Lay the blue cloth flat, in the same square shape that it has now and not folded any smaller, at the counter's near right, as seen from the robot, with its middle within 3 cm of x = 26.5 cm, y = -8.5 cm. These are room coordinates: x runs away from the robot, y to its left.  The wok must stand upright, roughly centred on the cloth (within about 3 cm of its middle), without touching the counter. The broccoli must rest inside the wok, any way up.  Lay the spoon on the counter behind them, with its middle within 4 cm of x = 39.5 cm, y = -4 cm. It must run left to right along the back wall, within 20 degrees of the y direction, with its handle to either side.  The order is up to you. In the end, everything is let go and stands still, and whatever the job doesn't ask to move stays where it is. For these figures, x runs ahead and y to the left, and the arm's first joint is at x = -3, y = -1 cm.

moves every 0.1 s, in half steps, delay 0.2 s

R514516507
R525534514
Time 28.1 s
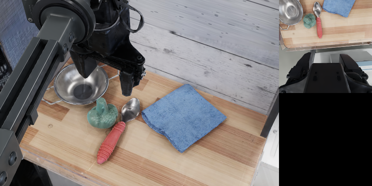C554 R490605331503600499413503549050

R548564525
R566582535498500502500
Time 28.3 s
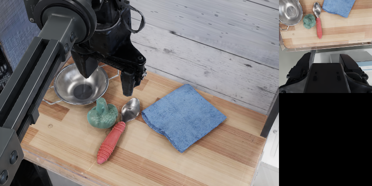C554 R492607333503600500413503549050

R576600537496502506500
R580608538496504506500
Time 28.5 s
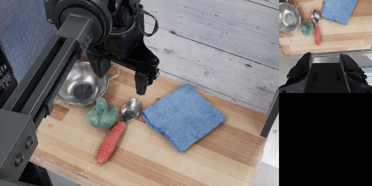C554 R498614337504600501412503548050

R582610538496504504500
R580612538
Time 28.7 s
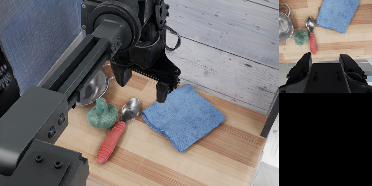C554 R505625341502600500412501548050

R566610531
R550606524498500504500
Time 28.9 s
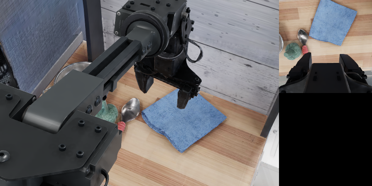C554 R515637347501600500413501549050

R527584510
R510562499
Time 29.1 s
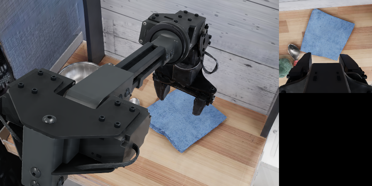C554 R519646349500600500413500549050

R500532496
R498514498
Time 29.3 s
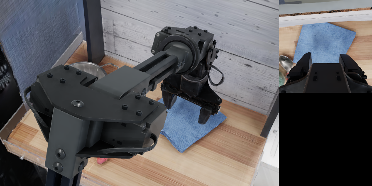C554 R520650349500600500413500550050

R498504498
R498504498
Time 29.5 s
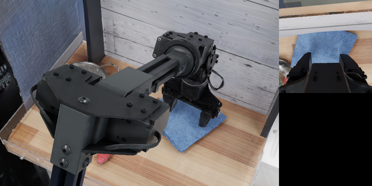C554 R520651349500600500413500550050

R498504498
R500504498
R498504498
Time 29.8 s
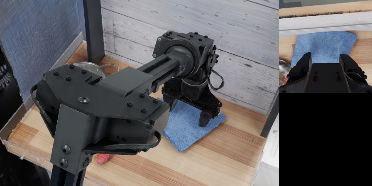C554 R520651349500600500413500549050

hold
hold
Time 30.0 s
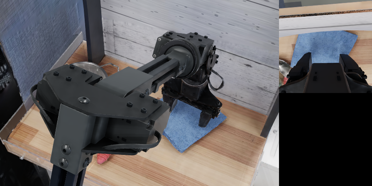C554 R520651349500600500413500549050

hold
hold
